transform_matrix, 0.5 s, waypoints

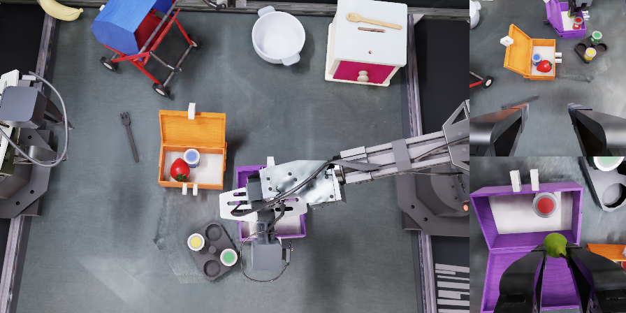R -71 -72 89, -2 1 -100, -10 100 1, 17. L 1 254 263, 2 -62 -78, -100 -2 -1, 42. Camera -196 -25 939, 26 0 -97, 4 -100 1
right matrix: -0.995 -0.095 -0.021 -0.071 -0.096 0.995 0.011 -0.072 0.020 0.013 -1.000 0.089; gripper: 0.017
left matrix: 0.006 -1.000 0.017 0.001 -0.785 -0.015 -0.619 0.254 0.620 -0.009 -0.785 0.263; gripper: 0.042

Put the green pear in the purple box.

right matrix: -0.995 -0.100 -0.023 -0.073 -0.100 0.995 -0.013 -0.072 0.024 -0.010 -1.000 0.037; gripper: 0.013
left matrix: 0.005 -1.000 0.017 0.001 -0.786 -0.014 -0.618 0.254 0.618 -0.010 -0.786 0.263
